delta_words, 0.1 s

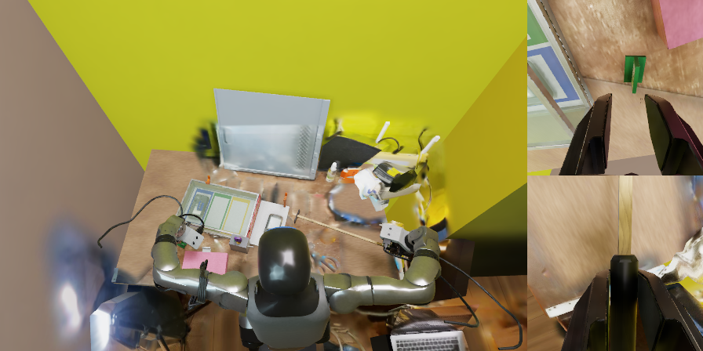R 405 1045 315, -23 97 9, 41 1 91, 18. L -325 1091 376, -15 99 9, -45 1 -89, 26. Camera 1156, -2 87 50, 100 2 0

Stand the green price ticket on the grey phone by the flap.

R right 0 tipaway 0 close 18 L left 6 down 4 near 4 ccw 1 close 1
